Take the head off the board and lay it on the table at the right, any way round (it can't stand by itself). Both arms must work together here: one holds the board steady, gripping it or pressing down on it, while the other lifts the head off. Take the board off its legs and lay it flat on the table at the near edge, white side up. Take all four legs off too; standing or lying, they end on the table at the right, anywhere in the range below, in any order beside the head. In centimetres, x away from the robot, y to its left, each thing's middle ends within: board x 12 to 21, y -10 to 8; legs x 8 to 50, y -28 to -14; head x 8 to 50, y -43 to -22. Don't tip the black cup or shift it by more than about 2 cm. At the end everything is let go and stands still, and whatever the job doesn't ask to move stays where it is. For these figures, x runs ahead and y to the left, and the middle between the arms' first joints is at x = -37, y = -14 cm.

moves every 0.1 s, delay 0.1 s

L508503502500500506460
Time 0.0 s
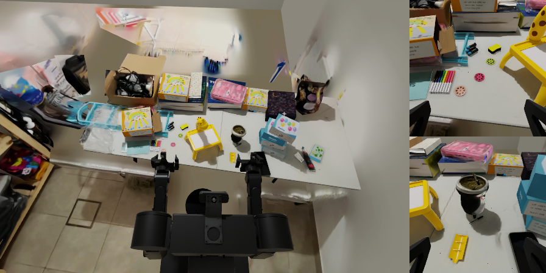C557 R567767389498532595600503501099e579783273 L454771389500537593600502499099e442783273

L517504505500500511460
L541511510499502519461
L555515516499502528482
L569518520498504530500
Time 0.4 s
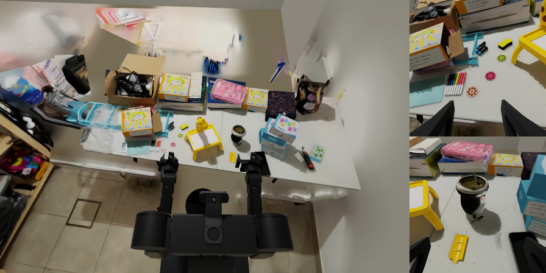C557 R567767389498532595600503501099e579783273 L459773391486534593595531503047e446783276

L568520520498503532500
L568523519497502533500
L567525519496502534500e522496543
L568526520496502534500e519492549
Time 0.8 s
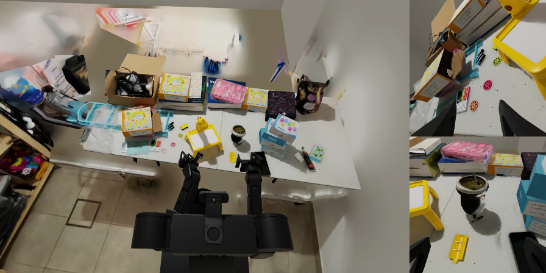C557 R567767389498532595600503501099e579783273 L482779398470523592567574503045e457784288

L565523521498502538500
L564526519496502534500
L563526517495502533500
L545519513497501525500e521481544
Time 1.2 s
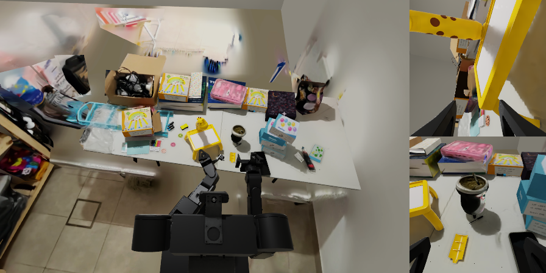C557 R567767389498532595600503501099e579783273 L505786404461506592521598503045e466780305

L531514510497501516500e512482537
L515505506500502510500
L505502504500501504500
L502500501
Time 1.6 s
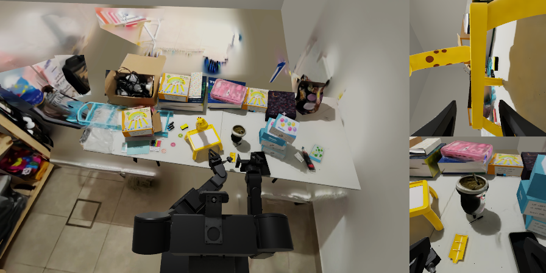C557 R567767389498532595600503501099e579783273 L515791407462501592501600500045e472775316

L502497501
L502496501
L502496501
L502496501
L502496501
L502497501
L502498501
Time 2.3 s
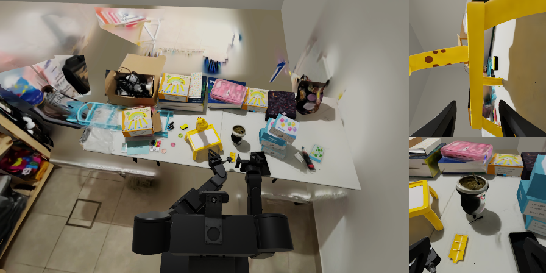C557 R567767389498532595600503501099e579783273 L515791407461500592500600500045e472775317

hold
hold
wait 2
L498500508500502500500
L494500516
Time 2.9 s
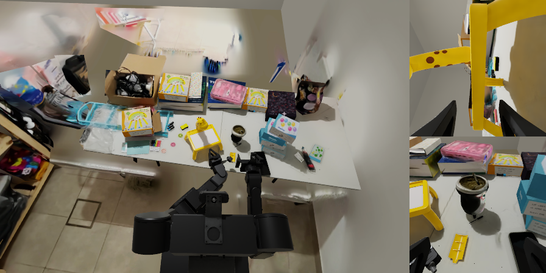C557 R567767389498532595600503501099e579783273 L516790408462500593500600500045e472774318

L485501528500503500500
L481503536499505501500e484486527
L477505532499503502500e484486526
L476503527501503504500
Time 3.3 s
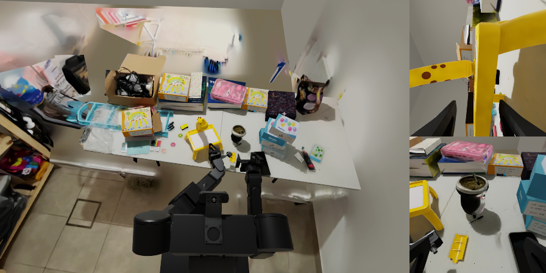C557 R567767389498532595600503501099e579783273 L515788419469500595503600501045e471771324

L484510511498500502460
L490509501498499502460
L493506499499499501470
L493505499499499500489
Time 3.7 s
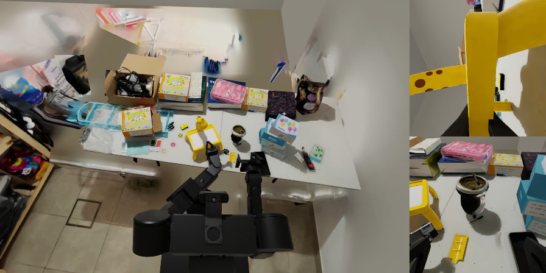C557 R567767389498532595600503501099e579783273 L512789423471500596500600500012e469768328

L493504499499499500489e494499502
L493503499500499500489e494499502
R493500504502497499473 L492500501
R486500508503493499473 L492497500500500500490
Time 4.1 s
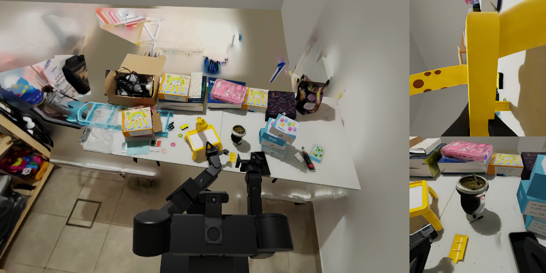C557 R567767390498531595600502502092e579783274 L512790423471500596500600500011e467768328

R470503518505485498487 L491493496500508500490
R460502526509480497500 L486491493500514499490
R455504530509478496500 L476493486501520499490
R454508530508477495500 L475494482501525499490e430500484
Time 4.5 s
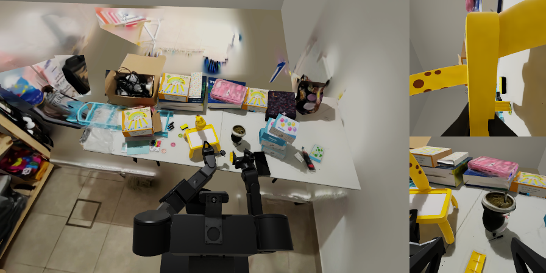C557 R554765397477519595597497524071e583782281 L508788423485502599499600498011e456769326

R454508532509477495500 L475492480502527499490e429493485
R454509532509477495500 L476491481503528500490
R454510531508477495500 L477492481501527498490
R455511532508478495500 L476493481501527499490
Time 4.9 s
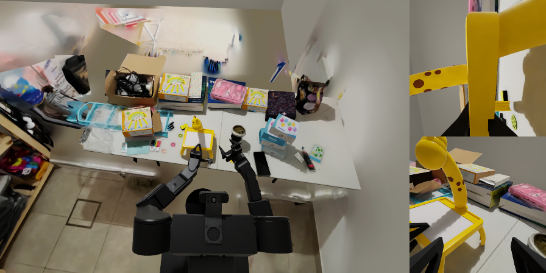C557 R532764408445505584582485555071e588777299 L498787417526501596499600499011e430766321

R459511532508479494500 L475496482501525500490
R460513531507480494500 L475498484500524500490
R472513524504486495500 L481498489500517500490
R481513517501491496500 L484496497501509500490
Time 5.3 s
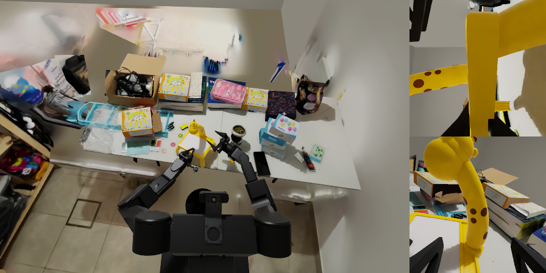C557 R515764420423498563561471573071e589768320 L490787408561501579500600499011e414759317

R488510506500496498500 L492493503501504499490
R494508502 L497492504
R497503500 L498494504
R497503500 L498494503
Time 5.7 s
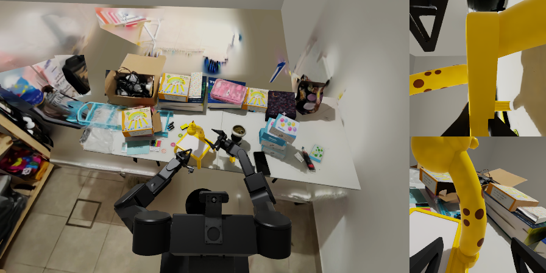C557 R512767422419499559556469576071e588763327 L488787407566501575499600499011e411757317

R497503500 L498494504
R497501499 L498494504
R498500499 L498495503
L498496502
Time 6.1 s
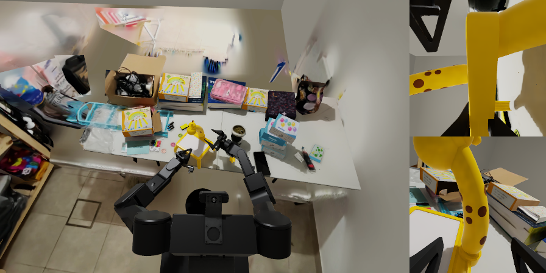C557 R512767422419499559556469577071e588764327 L488787408566501575500600499011e411757318

hold
hold
L501499500
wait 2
R495500503
R490501507
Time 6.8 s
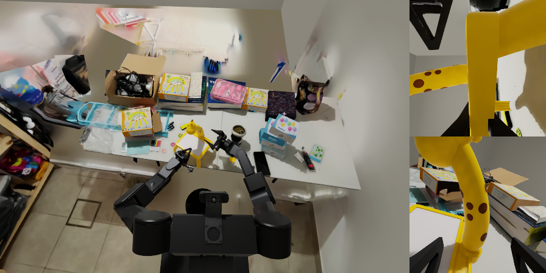C557 R512767422419499559556469577071e587763328 L487786408566500576500600500011e411756318

R481501514
R477501519499499500500
R474502521
R475504521
